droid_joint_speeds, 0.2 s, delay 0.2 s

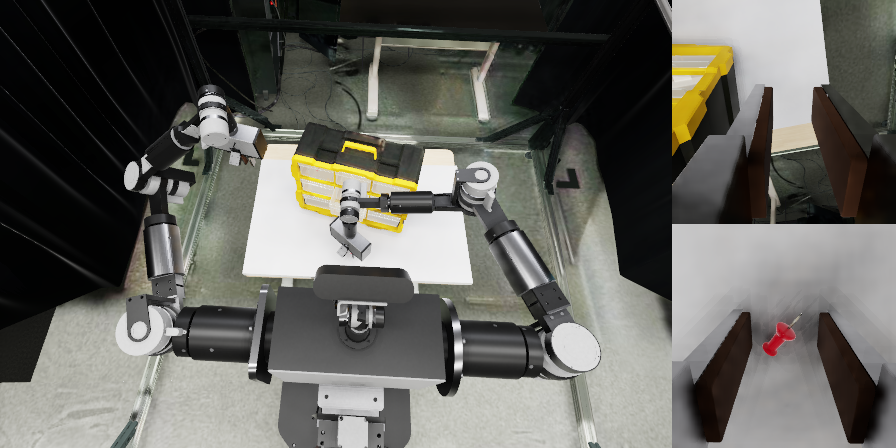R joints -1 111 -12 -66 90 82 -52, 365 9 16, 5 -5 -100, 65 76 0, 27. L joints -12 74 -36 -90 -94 124 117, 489 321 352, 17 -4 -99, 22 97 0, 16. Camera -146 35 1209, 46 2 -89, 6 -100 0

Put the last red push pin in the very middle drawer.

[0.00, -0.03, 0.00, -0.05, -0.01, -0.04, 0.06, 0.72, 0.00, 0.00, 0.00, 0.00, 0.00, 0.00, 0.00, 0.80]
